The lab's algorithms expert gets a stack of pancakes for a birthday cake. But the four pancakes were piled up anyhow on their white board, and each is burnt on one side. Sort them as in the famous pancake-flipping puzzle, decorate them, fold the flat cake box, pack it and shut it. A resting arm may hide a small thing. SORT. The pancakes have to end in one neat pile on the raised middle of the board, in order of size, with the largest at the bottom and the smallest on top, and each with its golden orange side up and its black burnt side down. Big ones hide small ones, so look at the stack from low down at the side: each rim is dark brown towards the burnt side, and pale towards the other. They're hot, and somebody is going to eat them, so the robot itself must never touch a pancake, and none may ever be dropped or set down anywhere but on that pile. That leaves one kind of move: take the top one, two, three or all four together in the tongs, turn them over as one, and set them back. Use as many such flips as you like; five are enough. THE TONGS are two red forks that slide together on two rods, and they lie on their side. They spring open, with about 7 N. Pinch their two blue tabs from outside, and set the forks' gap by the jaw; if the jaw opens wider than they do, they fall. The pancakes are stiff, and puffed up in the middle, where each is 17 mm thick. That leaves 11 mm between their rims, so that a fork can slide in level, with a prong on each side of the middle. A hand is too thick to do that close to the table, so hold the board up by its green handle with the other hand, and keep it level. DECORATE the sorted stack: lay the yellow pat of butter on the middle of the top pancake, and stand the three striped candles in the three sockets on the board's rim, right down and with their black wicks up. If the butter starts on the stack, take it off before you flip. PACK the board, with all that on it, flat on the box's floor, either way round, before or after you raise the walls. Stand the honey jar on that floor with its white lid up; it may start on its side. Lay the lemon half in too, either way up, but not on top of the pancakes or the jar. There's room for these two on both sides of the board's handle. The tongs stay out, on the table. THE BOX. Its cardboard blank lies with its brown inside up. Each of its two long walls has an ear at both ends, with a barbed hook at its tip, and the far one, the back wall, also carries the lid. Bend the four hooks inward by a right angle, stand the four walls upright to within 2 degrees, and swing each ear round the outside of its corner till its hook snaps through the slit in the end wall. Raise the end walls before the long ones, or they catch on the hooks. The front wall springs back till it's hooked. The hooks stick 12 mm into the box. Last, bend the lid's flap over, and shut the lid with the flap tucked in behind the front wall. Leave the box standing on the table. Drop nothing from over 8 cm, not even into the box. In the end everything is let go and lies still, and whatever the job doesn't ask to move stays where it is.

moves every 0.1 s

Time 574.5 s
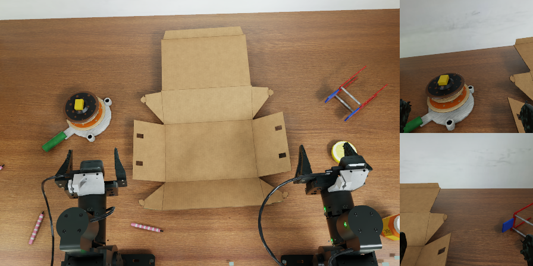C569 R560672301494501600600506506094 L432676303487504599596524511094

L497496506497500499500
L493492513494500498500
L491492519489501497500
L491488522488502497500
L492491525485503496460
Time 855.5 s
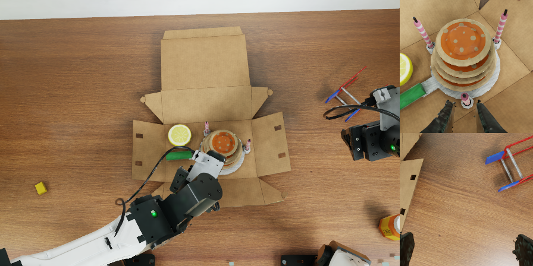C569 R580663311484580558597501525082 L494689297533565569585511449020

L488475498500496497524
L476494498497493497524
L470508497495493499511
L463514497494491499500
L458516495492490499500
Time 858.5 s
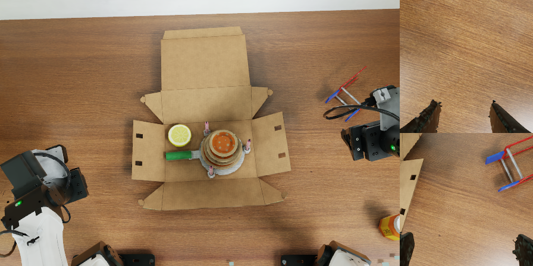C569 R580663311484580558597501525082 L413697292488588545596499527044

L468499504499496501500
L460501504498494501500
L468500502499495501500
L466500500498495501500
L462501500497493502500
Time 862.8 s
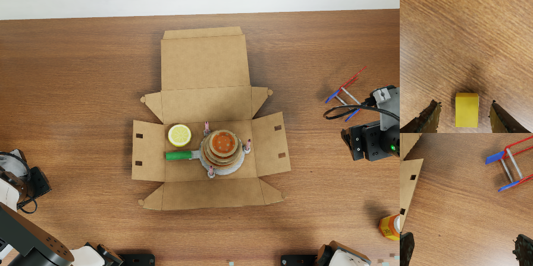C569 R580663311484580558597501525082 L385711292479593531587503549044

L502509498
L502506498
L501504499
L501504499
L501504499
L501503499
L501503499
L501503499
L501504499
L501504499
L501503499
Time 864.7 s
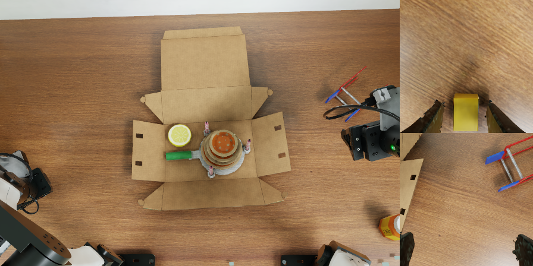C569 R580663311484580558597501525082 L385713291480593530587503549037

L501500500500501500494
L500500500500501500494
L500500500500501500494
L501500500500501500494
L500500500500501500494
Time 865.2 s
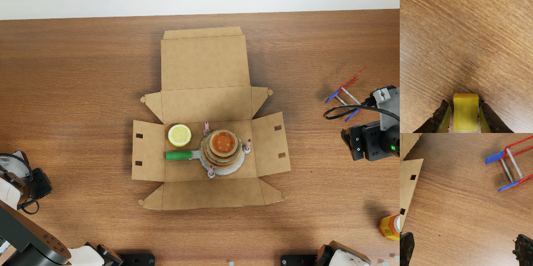C569 R580663311484580558597501525082 L385713291480593530587503549026

L501500500500501500494
L500500500500501500494
L500500500500501500494
L500500500500501500494
L500500500500501500495
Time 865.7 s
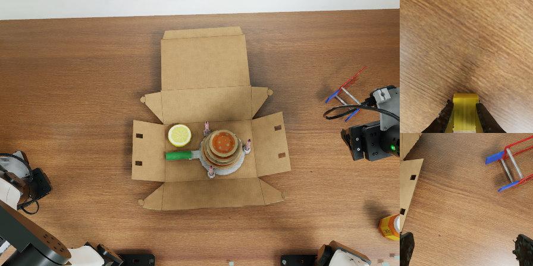C569 R580663311484580558597501525082 L385713291480593530587503549019

L500500501500501500495
L500500500500501500507
hold
hold
hold
L497483503501501501500
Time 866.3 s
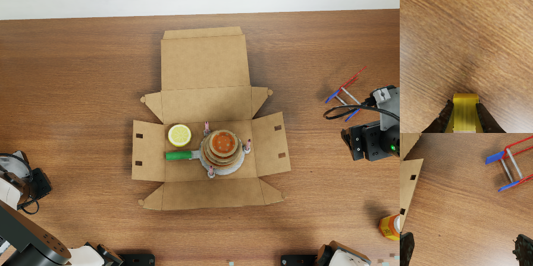C569 R580663311484580558597501525082 L385713291481594529587503549019

L494466505503501503500
L491456507504501505500
L487450510506501507500
L505464508504504504500
L523479505502508502500
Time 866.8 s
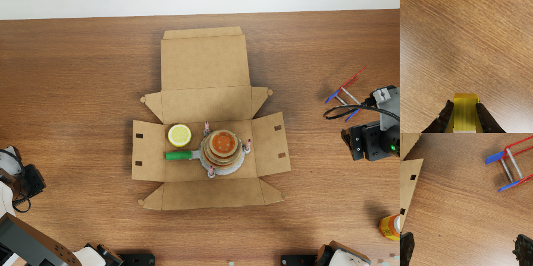C569 R580663311484580558597501525082 L387702291481594529588503547019

L523487504501508501500
L531489506501510501500
L537489507500511500500
L541486508501512501500
L540485508501512501500
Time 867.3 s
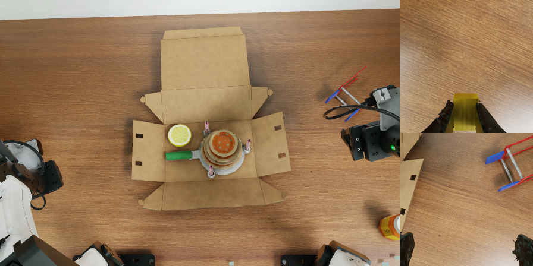C569 R580663311484580558597501525082 L400699294487594532595503532019

L541486507501511501500
L542487507501511501500
L540484509502510501500
L538481511503510501500
L536479513504509502500
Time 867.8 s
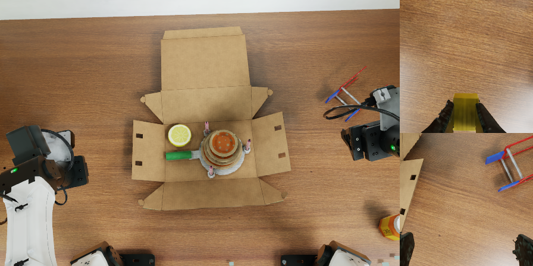C569 R580663311484580558597501525082 L417695298494594534599502512019

L524480512505506502500
L524479512505505502500
L530479512504507501500
L538478513504510501500
L525480511504505501500
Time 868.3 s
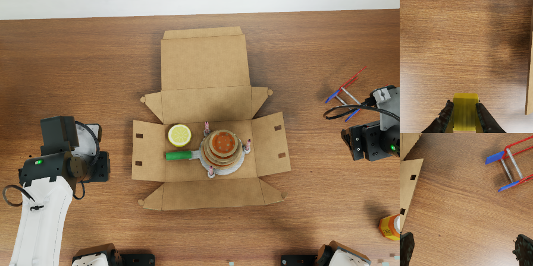C569 R580663311484580558597501525082 L430692301499594535600502497019

L525482510504505501500
L531483511503507501500
L539483512503510500500
L526486510502505500500
L526487509502505500500
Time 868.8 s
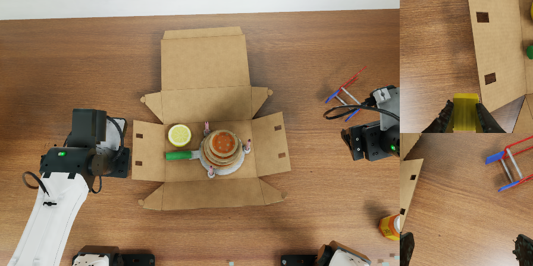C569 R580663311484580558597501525082 L442689304504593535598502483019

L532486510502507500500
L540484512502510500500
L528486509502506500500
L527487510503505500500
L532486512503507500500
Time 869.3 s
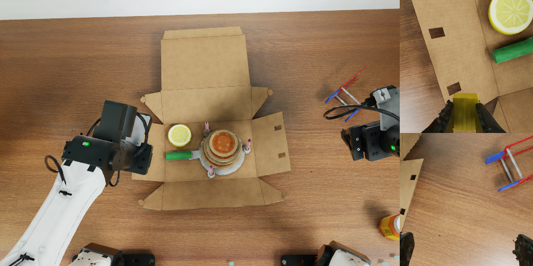C569 R580663311484580558597501525082 L455687307509594534595503469019

L541485514504509500500
L530486512504506499500
L531486512504507499500
L536485513504509499500
L544485514503512499500
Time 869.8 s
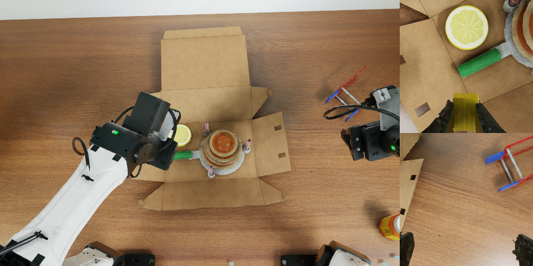C569 R580663311484580558597501525082 L469686310513594532589503455019

L532487511503508499500
L533487510503508498500
L539487508502510498500
L547488509501513498500
L533489506501510498500
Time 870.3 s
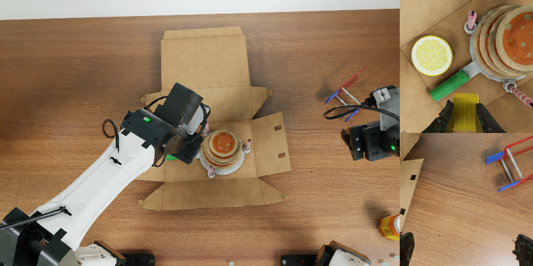C569 R580663311484580558597501525082 L482685314517594530582503443019

L532490506501510499500
L536489506501512498500
L541489506501513498500
L535491503501512498500
L530491502501510498500
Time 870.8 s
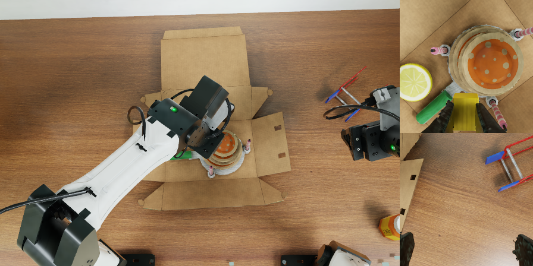C569 R580663311484580558597501525082 L494684317521594528575503434019

L526491502501509498500
L523491502501508498500
L520491501500507498500
L518491500500506498500
L518492500500506498500
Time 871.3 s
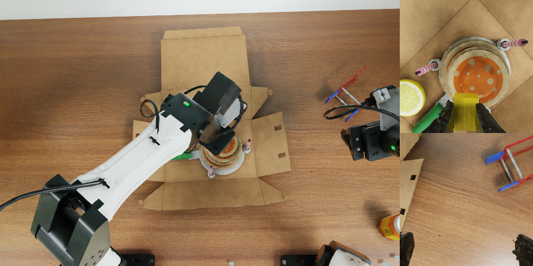C569 R580663311484580558597501525082 L499684319522594527570503429019

L516492499500505498500
L512492498500504498500
L510492498501503498500
L507493497
L505496496501502499500
L504496496
L504496496
L504496496
L504496496
L504496496
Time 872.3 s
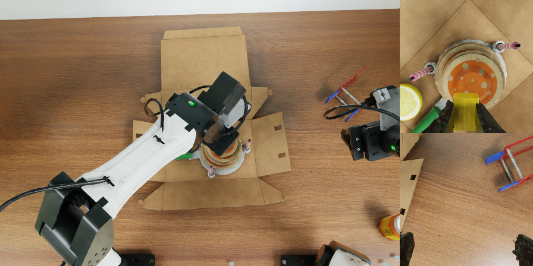C569 R580663311484580558597501525082 L501684319523594526569503427019

L503496497
L502496498
L501496499
L501496499
L500496499
L500496499
L501496500
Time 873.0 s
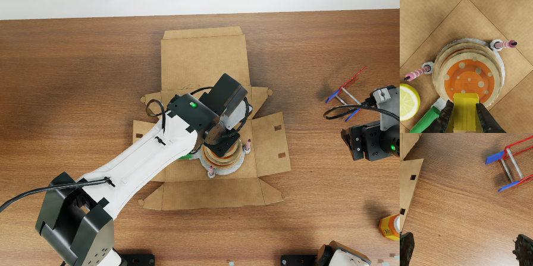C569 R580663311484580558597501525082 L502685318523594525568503427019

L501495500
L501495500
L501495500
L504501502
L507506504
L506509503
L504513502
L503516501
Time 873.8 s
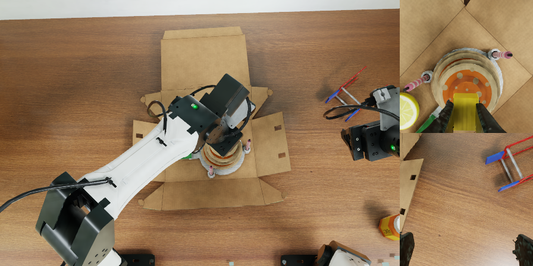C569 R580663311484580558597501525082 L504685320526592528568504426019

L503518501497499502500
L502519501497499502500
L501519501497499502500
L500519500497499502500
L500517499497499502500
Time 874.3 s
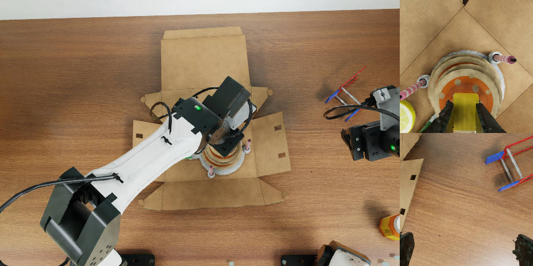C569 R580663311484580558597501525082 L505688320525593528567504426019

L500514499497499502500
L500512499497499502500
L500511499498499502500
L500510499498499502500
L499510500498499502500
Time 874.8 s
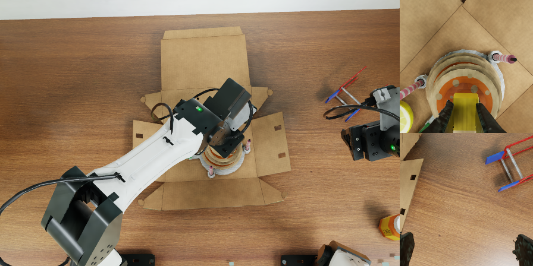C569 R580663311484580558597501525082 L505689320525593528567504426019

L499510500498498502500
L499510500498498502500
L499510500498498502500
L499509500498498501500
L499509500498498501500
L498508500498499501500
L499507501
L499507501
L499507501
L499507501
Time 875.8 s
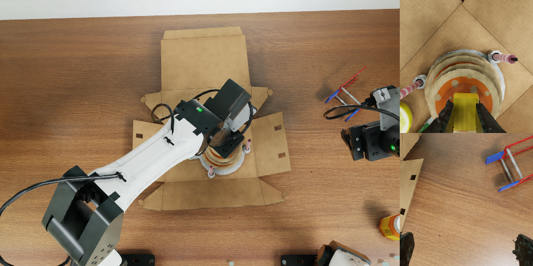C569 R580663311484580558597501525082 L505690320525593527567504426019

L498507501
L498505500
L499502501
hold
hold
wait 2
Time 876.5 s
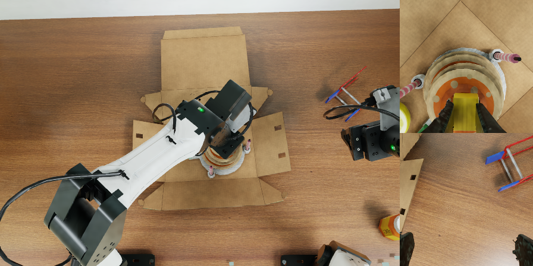C569 R580663311484580558597501525082 L505692320524593526567504426019

hold
hold
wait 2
R508502487497503499500 L501498500
R515503474494506498500 L501497499
R514502477495505498500 L501497500
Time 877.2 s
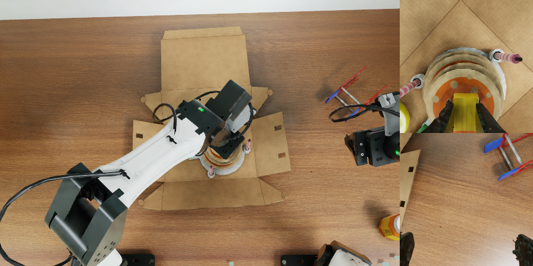C569 R582664307485583555598503521082 L505692320524593526568503426019

R516504475494506497500 L501497500501501500518
R519509470491508497500 L500497500501501500518
R523511466490509497500 L500497500501501500510
R524513464489509497500 L501483501502501499500
R524516463487509498500 L502469502503501498500
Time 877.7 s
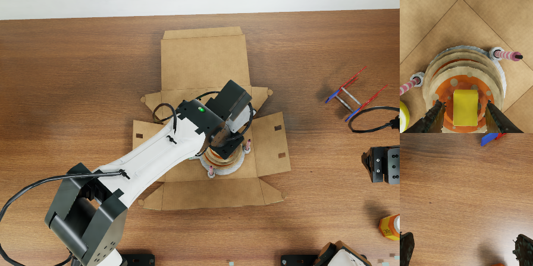C569 R590665296493588547600504507082 L504691319523594525568503426036

R523518462486509498500 L504456504505501496500
R523518461486509498500 L502452506506500495500
R523519460485509499500 L496453505506500496500
R522519460485508499500 L494455504506499496500
R522518460485508499500 L481464501506497496500
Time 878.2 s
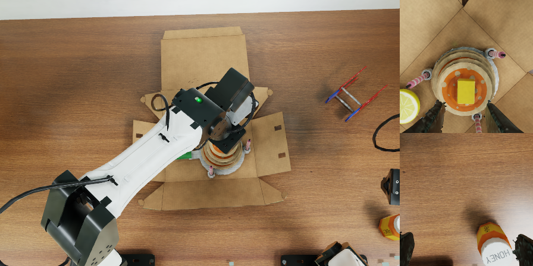C569 R599669282500594533599503490082 L504680319524593527568503427036

R521518459485508500500 L467473499506495496500
R520518459484508500500 L455481495506494497500
R518517463485507500500 L453487491505494498500
R516515466487506500500 L455488491505495497500
R514514470488505501500 L459488491505496497500
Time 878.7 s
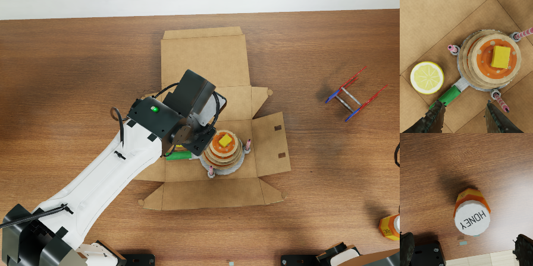C569 R608673270505598519597500476082 L487676317523591533576504435036

R508511479491503501500 L459489491505496497500
R502508487494500501500 L460490489504497497500
R499506492496499501500 L458492489503497498500
R498505493496499501500 L472493491503499498500
R498505494496500501500 L472494489503500498500
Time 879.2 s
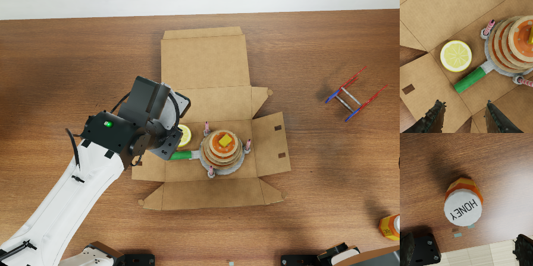C569 R609674267505599514597499475082 L472673315522589539582505443036

R497506495497500502500 L467494488503499498500
R497506495497500502500 L460493488504497498500
R497506496497500502500 L460491488504497498500
R497506496497500502500 L460493487504498498500
R497506495497500502500 L462494487504499498500
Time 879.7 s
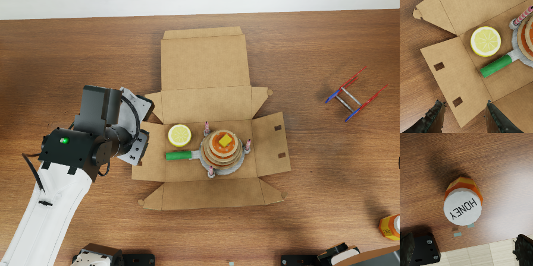C569 R609675267505599514597499475082 L454671312519587545588504453036

R497506495497500502500 L463493487504499498500
R497506495497500502500 L463493487504500498500
R497506496497500502500 L466493488504500498500
R497506496497500502500 L468490490506501499500
R498506495497500502500 L469485493507501499500
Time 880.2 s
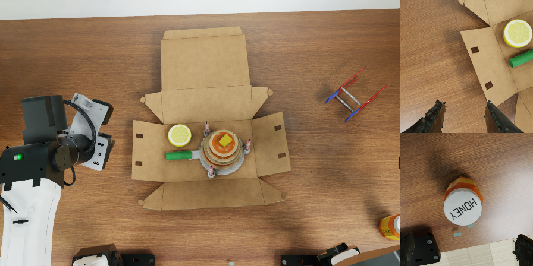C569 R609675267505599514597499475082 L436669308516585550593504464036

R498506495497500502500 L469482494508501499500
R497506496497500502500 L467482495508501499500
R497506496497500502500 L468482497509501499500
R498506496497500501500 L471485498508502499500
R498505495497500501500 L483489499506504500500
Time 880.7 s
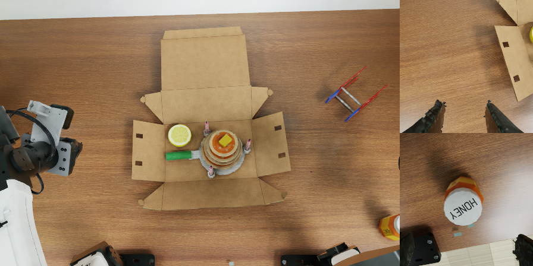C569 R609675267505599514597499475082 L420666305513582555596503472036

R497505495497500502500 L487488500506504500500
R497505495497500502500 L488487500506504500500
R498505496497500501500 L487488500505503500500
R498505496 L490489500505503500500
R498505495497501501500 L492489500505503501500
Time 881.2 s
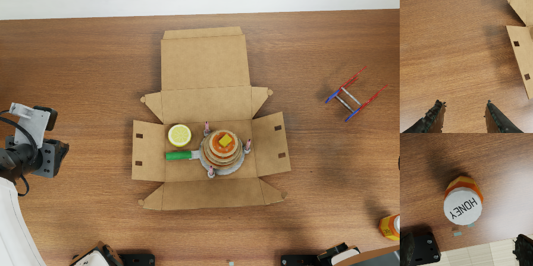C569 R609675267505599513597499475082 L414666305513581557597503474036

R498505495497501502500 L496489500505503501500
R497505495497500502500 L499490501504503501500
R498505496 L502491501504503500500
R498505496 L502494501503503500500
R498505496 L503497501502503500500
